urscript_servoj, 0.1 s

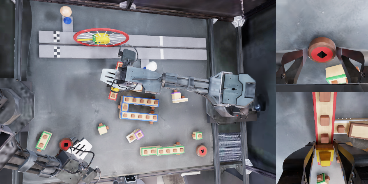R joints -10 39 -26 0 74 95, 81 62 53, 0 1 -100, -25 -97 -1, 31. L joints -38 12 34 2 58 8, -156 250 19, 18 17 -97, -68 74 0, 51. Camera -4 197 870, 7 -27 -96, -2 -96 27
servoj([-0.1730, 0.6866, -0.4456, -0.0050, 1.2956, 1.6533]) # right
rq_move(132) # right
servoj([-0.6608, 0.2048, 0.5920, 0.0381, 1.0102, 0.1341]) # left
rq_move(51) # left

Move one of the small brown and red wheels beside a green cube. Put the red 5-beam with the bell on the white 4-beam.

servoj([-0.1721, 0.6970, -0.4310, -0.0034, 1.2877, 1.6518]) # right
rq_move(255) # right
servoj([-0.6548, 0.2142, 0.5951, 0.0387, 1.0094, 0.1305]) # left
rq_move(213) # left
